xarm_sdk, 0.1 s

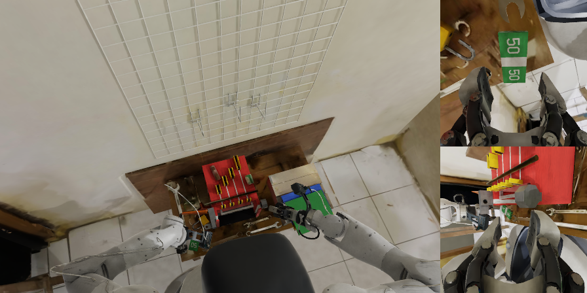R 353 -154 213, 38 78 -49, 14 -57 -81, 33. L 246 192 61, -3 -14 -99, -98 18 0, 66. Camera 54 43 1481, 41 1 -91, 0 -100 -1
right.set_servo_cartesian([353.0, -154.3, 212.8, -121.3, -18.8, -14.7])
right.set_gripper_position(225)
left.set_servo_cartesian([245.6, 192.2, 61.4, 179.9, -8.4, -100.3])
left.set_gripper_position(443)

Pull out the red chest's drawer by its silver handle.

right.set_servo_cartesian([340.3, -133.3, 197.7, -116.1, -13.9, -22.7])
right.set_gripper_position(218)
left.set_servo_cartesian([245.5, 192.1, 61.4, 179.9, -8.3, -100.2])
